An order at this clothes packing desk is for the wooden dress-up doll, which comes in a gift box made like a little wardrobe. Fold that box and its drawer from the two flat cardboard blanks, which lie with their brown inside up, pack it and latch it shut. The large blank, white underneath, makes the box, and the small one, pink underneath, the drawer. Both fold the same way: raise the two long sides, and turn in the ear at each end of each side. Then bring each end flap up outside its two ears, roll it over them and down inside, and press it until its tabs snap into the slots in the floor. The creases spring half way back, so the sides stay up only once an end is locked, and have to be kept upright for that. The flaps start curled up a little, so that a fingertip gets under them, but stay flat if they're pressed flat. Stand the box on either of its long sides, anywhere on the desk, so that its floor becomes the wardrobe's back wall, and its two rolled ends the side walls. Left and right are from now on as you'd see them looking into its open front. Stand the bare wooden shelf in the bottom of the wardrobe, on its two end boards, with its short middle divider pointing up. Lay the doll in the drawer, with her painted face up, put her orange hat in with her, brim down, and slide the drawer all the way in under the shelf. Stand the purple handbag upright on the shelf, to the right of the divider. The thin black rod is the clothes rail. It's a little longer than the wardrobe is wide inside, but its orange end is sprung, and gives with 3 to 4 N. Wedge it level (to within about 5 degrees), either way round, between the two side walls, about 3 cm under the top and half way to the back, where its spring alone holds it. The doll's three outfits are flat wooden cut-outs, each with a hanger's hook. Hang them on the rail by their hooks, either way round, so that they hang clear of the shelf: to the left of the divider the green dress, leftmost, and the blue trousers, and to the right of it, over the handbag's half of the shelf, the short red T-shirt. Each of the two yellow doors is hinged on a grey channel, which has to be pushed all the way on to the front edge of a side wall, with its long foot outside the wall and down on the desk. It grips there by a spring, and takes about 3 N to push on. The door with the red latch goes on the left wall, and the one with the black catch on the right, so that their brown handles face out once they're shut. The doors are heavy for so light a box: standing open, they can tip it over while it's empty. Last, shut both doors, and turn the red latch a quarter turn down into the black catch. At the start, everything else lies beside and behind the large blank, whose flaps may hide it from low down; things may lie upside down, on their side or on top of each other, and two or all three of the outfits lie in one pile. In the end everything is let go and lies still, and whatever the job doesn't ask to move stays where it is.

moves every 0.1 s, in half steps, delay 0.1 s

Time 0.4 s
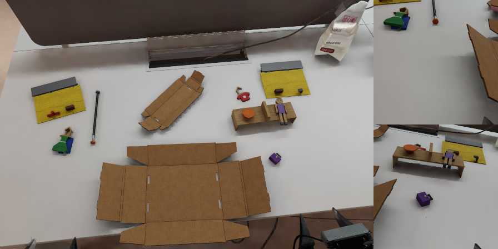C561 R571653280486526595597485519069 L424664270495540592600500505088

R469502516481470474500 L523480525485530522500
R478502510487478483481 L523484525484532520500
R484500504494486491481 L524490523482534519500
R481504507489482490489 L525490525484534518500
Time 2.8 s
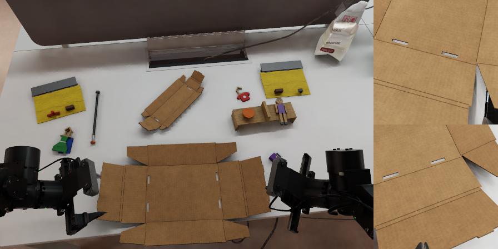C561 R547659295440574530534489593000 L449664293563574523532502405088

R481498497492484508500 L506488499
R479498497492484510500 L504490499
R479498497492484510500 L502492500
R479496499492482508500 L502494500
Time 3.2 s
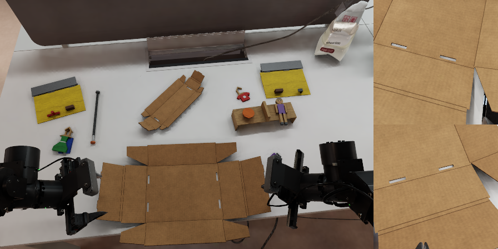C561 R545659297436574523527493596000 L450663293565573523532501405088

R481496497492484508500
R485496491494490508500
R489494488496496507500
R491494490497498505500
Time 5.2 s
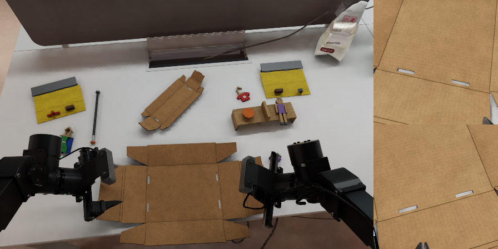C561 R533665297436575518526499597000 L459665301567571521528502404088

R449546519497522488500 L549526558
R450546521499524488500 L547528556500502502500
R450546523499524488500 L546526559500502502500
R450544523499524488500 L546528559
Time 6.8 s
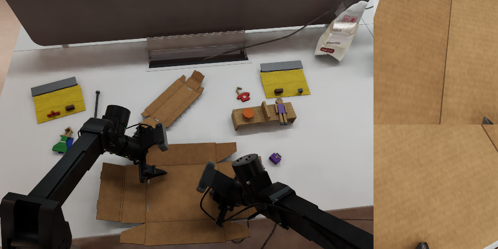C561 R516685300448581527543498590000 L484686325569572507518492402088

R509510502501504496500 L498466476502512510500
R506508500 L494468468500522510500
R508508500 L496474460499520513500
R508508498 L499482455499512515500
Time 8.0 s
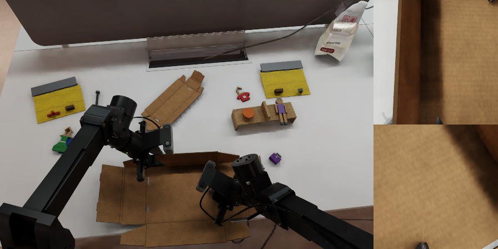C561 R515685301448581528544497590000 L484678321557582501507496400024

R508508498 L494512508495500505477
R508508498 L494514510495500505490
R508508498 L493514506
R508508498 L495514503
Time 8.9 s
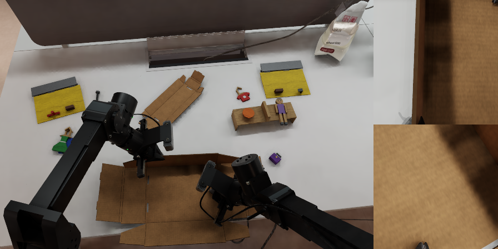C561 R515685301448581528544497590000 L484678322558582499507493401002

R508508498 L493528504501502506499
R508508498 L493528504502502508499
R508508498 L495528503502502508499
R508508498 L495528503502502508499
R508508498 L493528504502502508499
R508508498 L493528504502502508499
R508506498 L493528504502502508499
R508508498 L493528504502502508499
R508508498 L495526503502500508499
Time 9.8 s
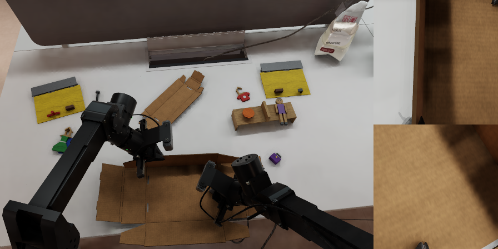C561 R515685301448581528544497590000 L484678322558581499507493400002

R508506498 L495526503502502508499
R508508498 L495526503502502508499
R508508498 L495526503502502508499
R508506498 L495526503502502508499
R508506498 L495526503502502508499
R508508498 L495526503502502508499
R508508498 L495526503502502508499
R508508498 L495526503502502508499
R508508498 L495526503502502508499
R519474520497504497500 L495526503502502508499
R533440543497506495500 L495526503502502508499
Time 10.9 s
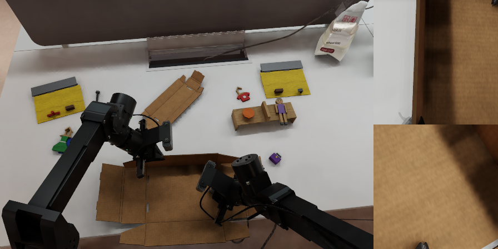C561 R515685301448581528544497590000 L484678322559581499507493400002

R537412557500506498500 L495526503502502508499
R523394558503502505500 L495526503502500508499
R520414557504498507500 L493526504502500508499
R524438556502496510500 L495526503500502508499
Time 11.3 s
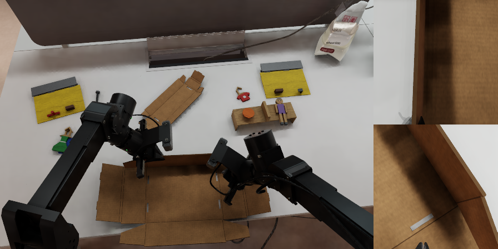C561 R525673312456585530552496586000 L484678322559581499507494400002

R517460545500494510500 L495526503500502508499
R515484546502494510500 L495526503500502508499
R513500552504492509500 L494526501502500508499
R505500538504492509500 L494526501502500508499
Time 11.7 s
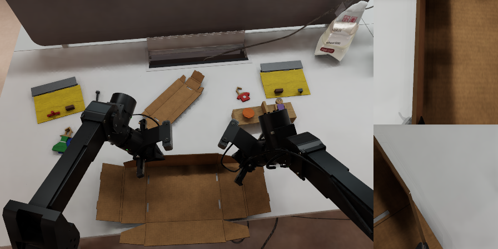C561 R531670321457585530553497585000 L484678322559581499507493400002

R497518511504494507500 L494526501500500510499
R492538494501496506500 L495526503500500510499
R482520476504494507500 L492526502500500510499
R476498461506494507500 L492526502500500510499
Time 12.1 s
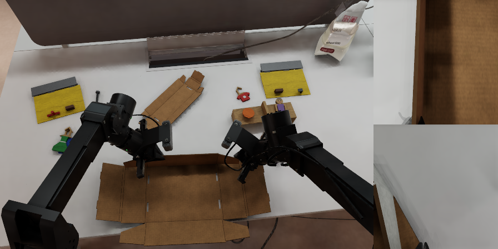C561 R533677324456585529552498585000 L484678322560580500507494400002

R465474459509494510500 L492524502500500510499
R456468465511496512500 L492524502500500510499
R450472471509498510500 L492524502500500510499
R443472479507498511500 L492524502500500510499
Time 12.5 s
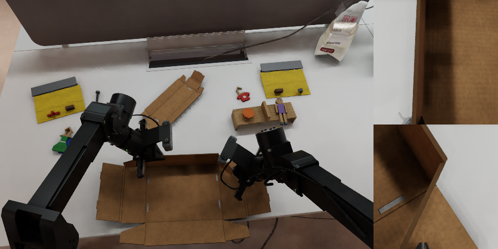C561 R530680313456585528551498586000 L484678322560580500507494400002

R475454483507496511500 L492524502500500510499
R508438482507496511500 L492524502500500510499
R526428479504496509500 L492524502500500510499
R527432475504496509500 L492524502500500510499
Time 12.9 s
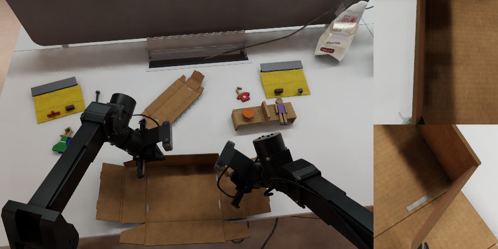C561 R530675309457585530552497585000 L484678322560580500507494400002

R532456478504480516500 L492524502500500510499
R537478483505466521500 L492524502500500510499
R540490486508456525500 L492524502500500510499
R538488486511454526500 L492524502500500510499
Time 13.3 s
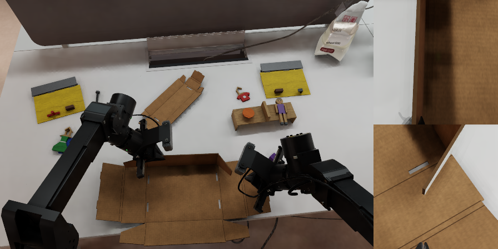C561 R540671305450583525545499589000 L484678322560580500507494400002

R535486485511452526500 L492524502500500510499
R536484487511454526500 L492524502500500510499
R536484487511454528500 L492524502500500510499
R537484485511454528500 L492524502500500510499
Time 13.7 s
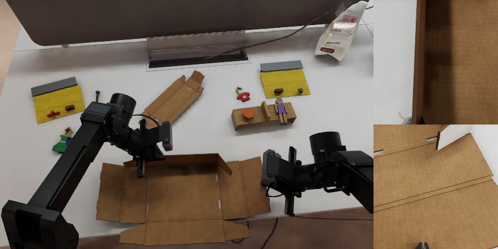C561 R550673303437577512521502598000 L484678322560580500507494400002

R533498485513458526500 L492524502500500510499
R530512488513462526500 L492524502500500510499
R501526496512476522500 L492524502500500510499
R478532501510488516500 L492524502500500510499
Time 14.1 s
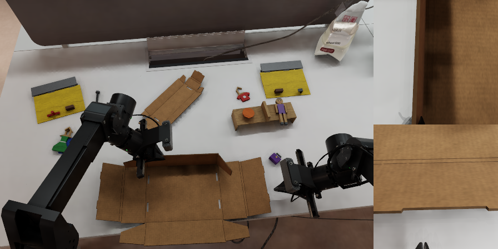C561 R559679300429570497498502600000 L484678322560580500507494400002

R449496511512496514500 L492524502500500510499
R435460514509500512500 L492524502500500510499
R435430512507502513500 L492524502500500510499
R443416510505504513500 L492524502500500510499
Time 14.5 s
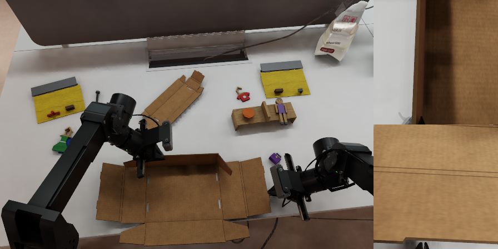C561 R552681299428570495493500600000 L484678322560580500507494400002

R446414507505504513500 L492524502500500510499
R444412506503502514500 L492524502500500510499
R435422504503502514500 L492524502500500510499
R428432501503502514500 L492524502500500510499
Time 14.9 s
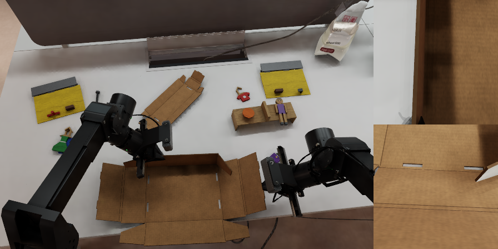C561 R544670299428570496494499600000 L484678322560580500507494400002

R420446501504502516500 L492524502500500510499
R417456504503502514500 L492524502500500510499
R423482505503500514500 L492524502500500510499
R433504504503500514500 L492524502500500510499
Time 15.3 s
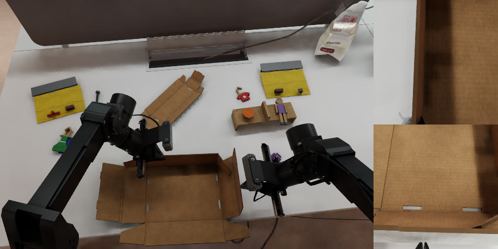C561 R533666298428569497495499600000 L484678322560580500507494400002

R458502506505500511500 L492524502500500510499
R477488508504500509500 L492524502500500510499
R511464487504514507500 L492524502500500510499
R535446467503530505500 L492524502500500510499
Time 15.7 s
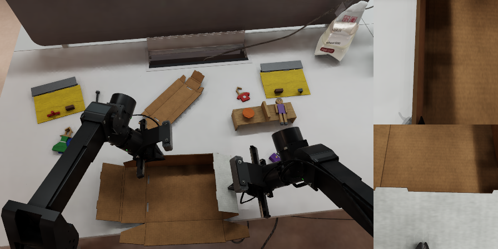C561 R527668297427568498497499600000 L484678322560580500507494400002

R533452457503540505500 L492524502500500510499
R517474459506542507500 L492524502500500510499
R507490455503540505500 L492524502500500510499
R506486457504540507500 L492524502500500510499
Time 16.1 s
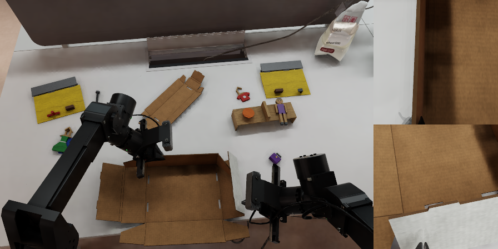C561 R534666287431571516522499598000 L484678322560580500507494400002

R506484459506540507500 L492524502500500510499
R508488457506540507500 L492524502500500510499
R507492455504540507500 L492524502500500510499
R509498454504542507500 L492524502500500510499
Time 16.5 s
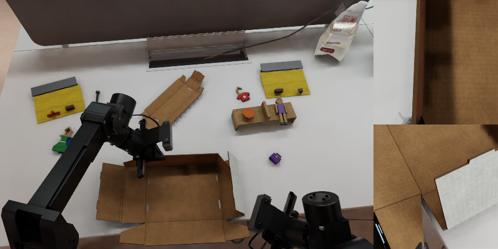C561 R538668276440572534547497588000 L484678322560580500507494400002

R503522470504530507500 L492524502500500510499
R497542486504518507500 L492524502500500510499
R491546496504510509500 L492524502500500510499
R468528514509502510500 L492524502500500510499
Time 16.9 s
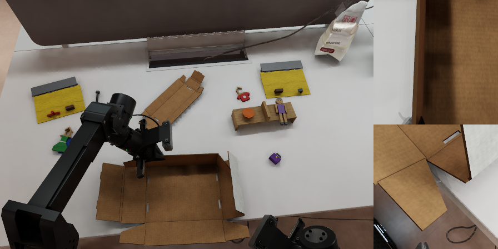C561 R541678268449575543563497578000 L484678322560580500507494400002

R450514529509498512500 L492524502500500510499
R443472537512496514500 L492524502500500510499
R449442535509498512500 L492524502500500510499
R444430530509498510500 L492524502500500510499
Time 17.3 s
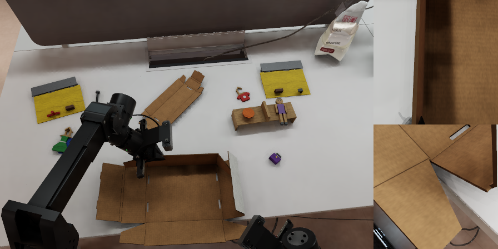C561 R536682271450574545564497577000 L484678322560580500507494400002

R441442519504496509500 L492524502500500510499
R451460510502496508500 L492524502500500510499
R460470506502496510500 L492524502500500510499
R468476504502496510500 L492524502500500510499
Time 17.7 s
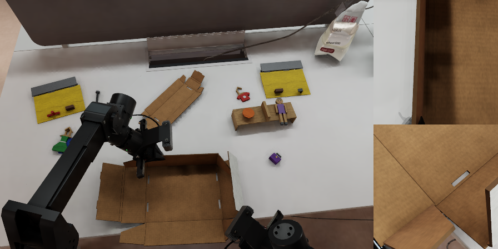C561 R529676274450573546564496577000 L484678322560580500507494400002

R468474504504496509500 L492524502500500510499
R467472506505496511500 L492524502500500510499
R464472505505496511500 L492524502500500510499
R467472506505494511500 L492524502500500510499
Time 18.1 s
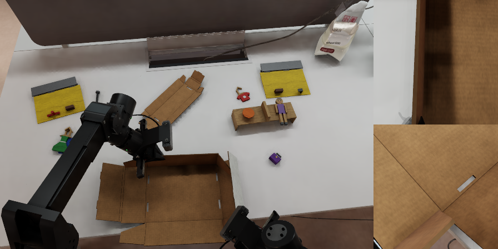C561 R526676274451574546565495576000 L484678322560580500507494400002

R473472507505494511500 L492524502500500510499
R477474506505494511500 L492524502500500510499
R478474503505494511500 L492524502500500510499
R478474503505494511500 L492524502500500510499
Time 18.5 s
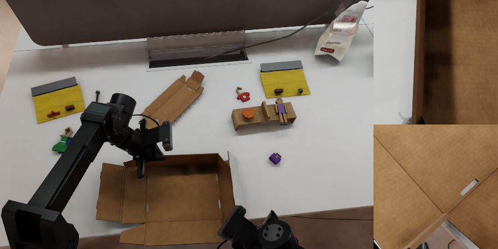C561 R525676274451574546565495576000 L484678322560580500507494400002

R478474503505494511500 L492524502500500510499
R480478503503496512500 L492524502500500510499
R488486501502496508500 L492524502500500510499
R494492500 L492524502500500510499
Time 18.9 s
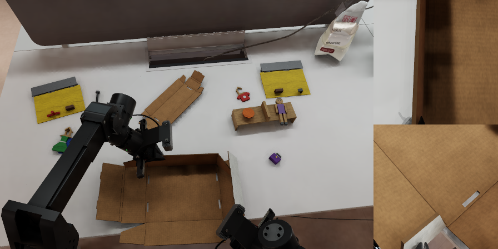C561 R523673274447571546563497577000 L484678322560580500507494400002

R498496500 L492524502500500510499
L492524502500500510499
L492524502500500510499
L492524502500500510499
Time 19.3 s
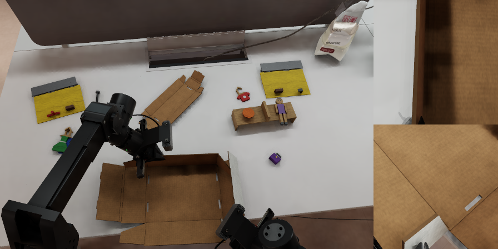C561 R523673274446570546563497578000 L484678322560580500507494400002

L492524502500500510499
R512504497500500500521 L492524502500500510499
R523510492500500498521 L492524502500500510499
R530514488498500499536 L492524502500500510499
R532518486497500497523 L492524502500500510499
R531520484497498497533 L492524502500500510499
